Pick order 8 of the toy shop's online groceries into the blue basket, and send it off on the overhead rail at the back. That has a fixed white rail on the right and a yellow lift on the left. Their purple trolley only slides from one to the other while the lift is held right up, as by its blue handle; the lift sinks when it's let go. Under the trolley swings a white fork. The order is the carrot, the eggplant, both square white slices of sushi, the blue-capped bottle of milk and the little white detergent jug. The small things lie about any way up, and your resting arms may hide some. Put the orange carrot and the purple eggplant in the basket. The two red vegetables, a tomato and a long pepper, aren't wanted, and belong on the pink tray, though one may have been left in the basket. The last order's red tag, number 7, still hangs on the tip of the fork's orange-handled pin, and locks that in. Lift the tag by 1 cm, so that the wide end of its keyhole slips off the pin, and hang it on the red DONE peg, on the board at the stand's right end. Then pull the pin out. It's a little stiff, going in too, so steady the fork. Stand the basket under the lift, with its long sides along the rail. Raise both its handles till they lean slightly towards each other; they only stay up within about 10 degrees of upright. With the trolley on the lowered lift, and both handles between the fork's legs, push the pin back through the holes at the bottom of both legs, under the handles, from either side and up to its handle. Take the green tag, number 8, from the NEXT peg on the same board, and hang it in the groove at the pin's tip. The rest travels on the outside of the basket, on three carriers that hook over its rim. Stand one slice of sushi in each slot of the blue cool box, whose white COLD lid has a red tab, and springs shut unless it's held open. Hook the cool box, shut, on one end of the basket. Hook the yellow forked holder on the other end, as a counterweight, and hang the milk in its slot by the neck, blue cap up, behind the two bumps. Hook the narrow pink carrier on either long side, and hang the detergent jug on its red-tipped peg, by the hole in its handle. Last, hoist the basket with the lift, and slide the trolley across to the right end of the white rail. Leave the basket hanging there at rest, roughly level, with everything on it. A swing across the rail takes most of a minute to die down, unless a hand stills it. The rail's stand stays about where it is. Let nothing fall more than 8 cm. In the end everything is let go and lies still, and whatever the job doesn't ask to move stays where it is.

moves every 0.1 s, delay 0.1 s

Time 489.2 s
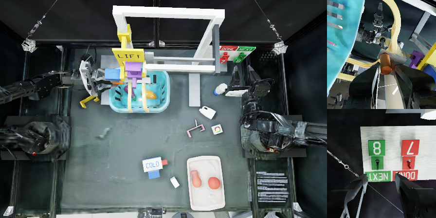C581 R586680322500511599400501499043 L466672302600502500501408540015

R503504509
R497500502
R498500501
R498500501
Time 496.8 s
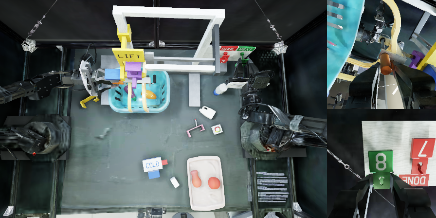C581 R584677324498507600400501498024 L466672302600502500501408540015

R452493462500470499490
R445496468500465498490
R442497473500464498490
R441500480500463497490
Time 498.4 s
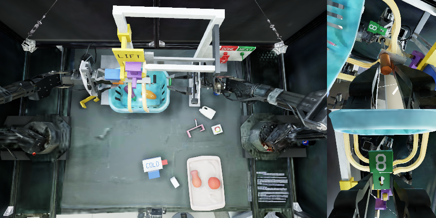C581 R509672303400508503497501400024 L466672302600502500501408540015

R488496495
R495496498
R497496497
R497496498
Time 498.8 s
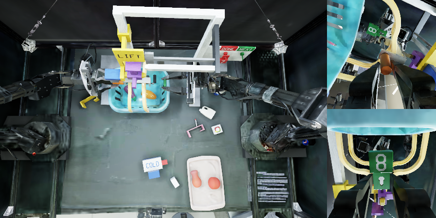C581 R507672302400508502499501400024 L466672302600502500501408540015

R497496498
R497496498
R497496497
R497495498
R498496497
R498496497
R497495498
R497496497
R498496497
R498496497
R498496497
R497495498
R498496497
R498496498
R498496498
R498496498
R498496498
R498495498
R498496498
R498496498
R498496498
R498496498
R498495498
R499497499
R499497499
R499496500
R500496500
R500497500
R496496500
R492497501
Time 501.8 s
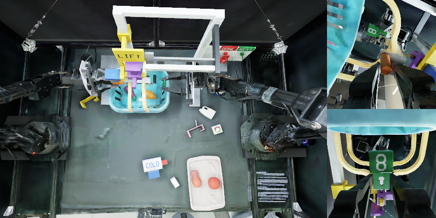C581 R506672302400508502499502400024 L466672302600502500501408540015

R493498500
R493499500
R493500501
R492499501
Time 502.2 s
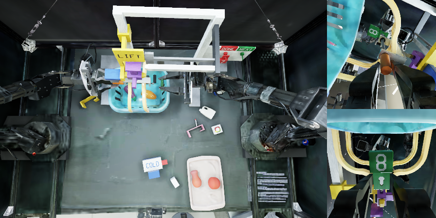C581 R504671302400508502499502400024 L466672302600502500501408540015

R492499501
R492500501
R492499501499500499490
R495500500
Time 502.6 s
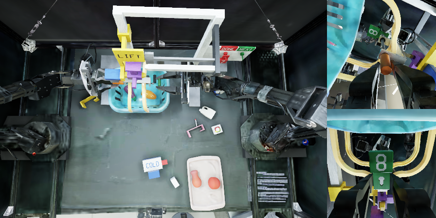C581 R501671303400508502499502400024 L466672302600502500501408540015

R498499500
hold
hold
hold
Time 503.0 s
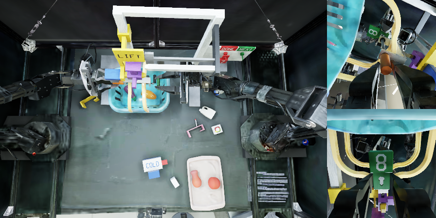C581 R501671303400509501499501400024 L466672302600502500501408540015

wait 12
R498500500
R496500499
R495499499
R495500499
R497502500
R498502500
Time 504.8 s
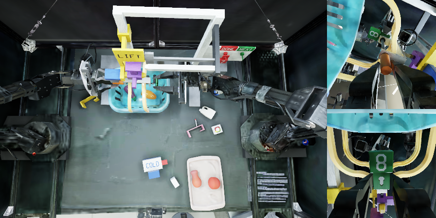C581 R499670302400508501499501400024 L466672302600502500501408540015

R499502501
R500503501
R500502500
R500502500
R500502501
R500502501
R500502500
R500502501
R500502501
R500502501
R500502501
R500502500
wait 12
R499501500
R498501500
R499502501
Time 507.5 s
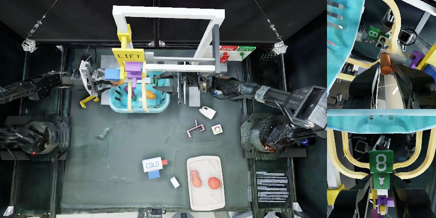C581 R499671302400509501499501400024 L466672302600502500501408540015

hold
hold
hold
R499498501
R499498501
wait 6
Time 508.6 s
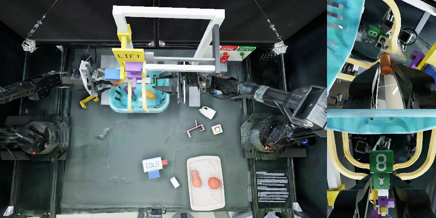C581 R499671302400509501499501400024 L466672302600502500501408540015

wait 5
R499500498
hold
R498501498
R498500499
R496501500
R495501500
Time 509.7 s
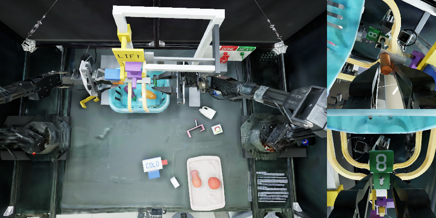C581 R498671302400509501499501400024 L466672302600502500501408540015

R495501501
R495500501
R495500501
R494500501
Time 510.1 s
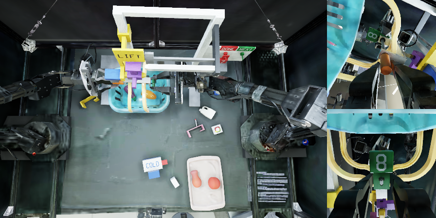C581 R496671302400509501499501400024 L466672302600502500501408540015

R496501500
hold
hold
hold
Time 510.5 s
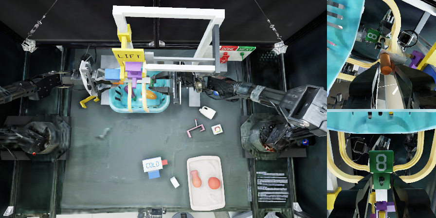C581 R495671302400509501499501400024 L466672302600502500501408540015

hold
R500502501
R500504501
R500506501
R500507501
R501504501
R501502501
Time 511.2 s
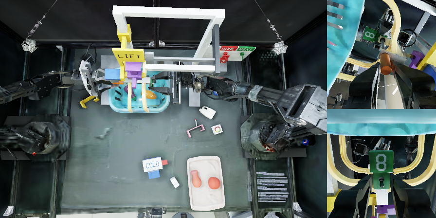C581 R495673302400509501499501400024 L466672302600502500501408540015

R501502501
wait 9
R501500500500500500520
R501501499500500500520
R501501500500500500517
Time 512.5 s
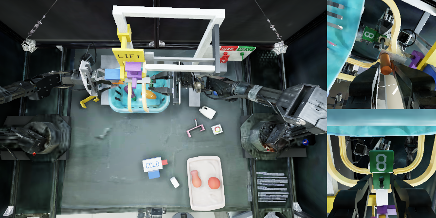C581 R495673302400508501499501400041 L466672302600502500501408540015

hold
hold
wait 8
R500495500500501501500
R500489500500501503500
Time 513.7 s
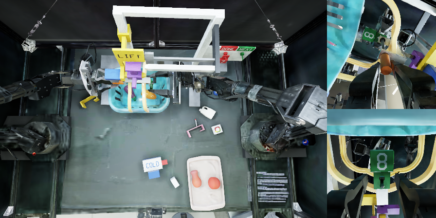C581 R495673302400508501499501400043 L466672302600502500501408540015

R500484499501501505500
R500480499501500506500
R500478497501500506500
R500477498501500506500
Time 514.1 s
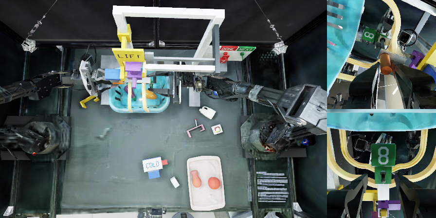C581 R495670303400504502498501400043 L466672302600502500501408540015

R499481498501500505500
R499487498501500504500
R499491498
R499491498
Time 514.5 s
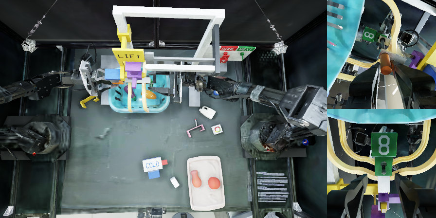C581 R495667303400500503497502400043 L466672302600502500501408540015

R499493497
R499493497
R499493497
R499493497
R499493497
R499493497
R499493498
R499493497
R499494497
R499493497
R499493497
R499493497
R499494497
R499493497
R499495497
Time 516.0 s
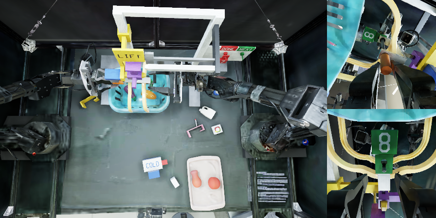C581 R495666303400500503497502400043 L466672302600502500501408540015

R499496498
R499497497
R499497498
R499497498
R499497498
R499497498
R499497498
R499497498
R499497497
R499498498
R499498498500500500460
R499497498500499500460
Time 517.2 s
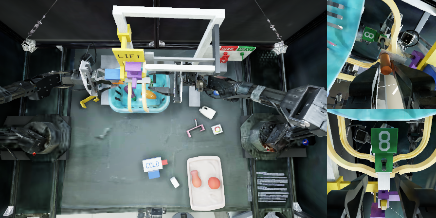C581 R495666303400499503497502400030 L466672302600502500501408540015

R499497498500499500470
R500497499500500500481
R500497499500500500481
R499498499500500500481
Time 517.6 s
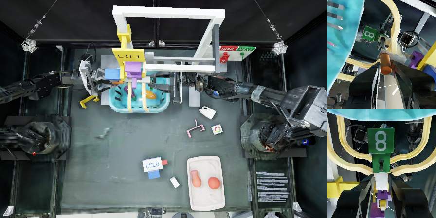C581 R495666303400500503497502400020 L466672303600501501501408540015

R499497499
R499498499
R499497499
R499497499
R499497499
R499497499
R499498499
R500498499
R500498499
R500498499
R499498500
R500498499
R500498500
R498498500 L502500500
R496499501 L504501499
R496498500 L505501500
R497499500 L506501499
R497499500 L505501500
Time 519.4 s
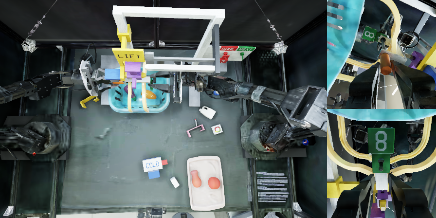C581 R495666303400500503497503400020 L466672303600501501501408540015

R497499499 L504500500
R497499500 L504501500
R497499500 L504501500
R497498500 L504500500
R497499500 L503501500
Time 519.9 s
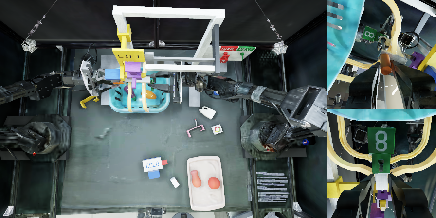C581 R495666302400500503497503400020 L467672302600501501501408540015

R498499501 L503501501
R497499500 L503500500
R498499501 L503500501
R498499501 L503500500
R498499501 L503500500
R497499500 L503500500
R497498501 L503500500
R498499501 L503501501
R498499501 L502500501
R497499500
R497499500
R497499500
R500499500500500500525 L501500500500500500523
R503500500500500500525 L499500500500500500523
R503500500500500500520 L499500500500500500518
R503500500 L498500501
